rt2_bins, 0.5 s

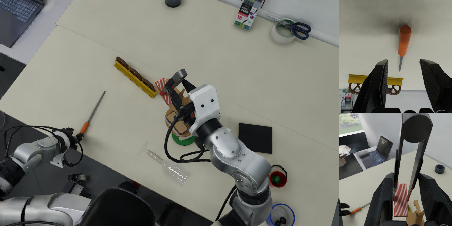R 326 35 410, 53 84 -15, 84 -54 -7, 26. L 177 324 50, 57 5 -82, -8 100 0, 34. Camera 106 -58 940, 29 14 -95, 45 -89 0

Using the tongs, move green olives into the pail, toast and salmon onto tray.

0 120 117 91 97 134 141 206 128 128 128 128 128 128 148
